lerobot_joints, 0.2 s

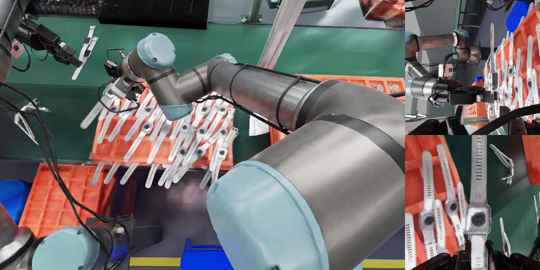R joints 122 -64 100 -163 -68 65, 498 283 183, 28 61 -74, 32 67 67, 21. L joints 107 -45 55 -29 -137 76, 541 403 248, -41 -88 -23, 10 21 -97, 53. Camera 72 -6 755, 39 1 -92, 2 -100 0
{"right_j1.pos": 122.1, "right_j2.pos": -64.0, "right_j3.pos": 99.8, "right_j4.pos": -163.2, "right_j5.pos": -68.2, "right_j6.pos": 65.1, "right_grip.pos": 24, "left_j1.pos": 106.7, "left_j2.pos": -44.8, "left_j3.pos": 54.6, "left_j4.pos": -29.2, "left_j5.pos": -136.5, "left_j6.pos": 75.8, "left_grip.pos": 60}

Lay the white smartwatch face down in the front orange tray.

{"right_j1.pos": 124.5, "right_j2.pos": -65.0, "right_j3.pos": 95.7, "right_j4.pos": -148.8, "right_j5.pos": -74.3, "right_j6.pos": 64.0, "right_grip.pos": 0, "left_j1.pos": 107.5, "left_j2.pos": -46.3, "left_j3.pos": 54.8, "left_j4.pos": -32.8, "left_j5.pos": -134.7, "left_j6.pos": 72.3, "left_grip.pos": 60}
